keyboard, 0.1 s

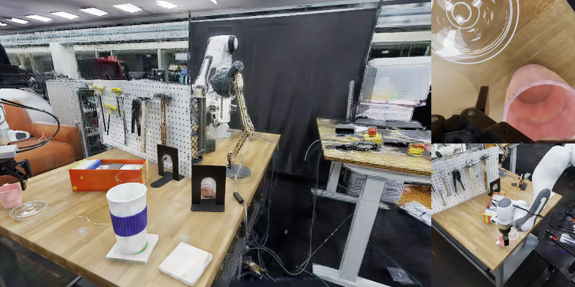R -682 383 623, 0 100 -2, -90 -1 -44, 88. Camera 438, 1 30 95, 100 -3 0

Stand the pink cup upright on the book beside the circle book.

-
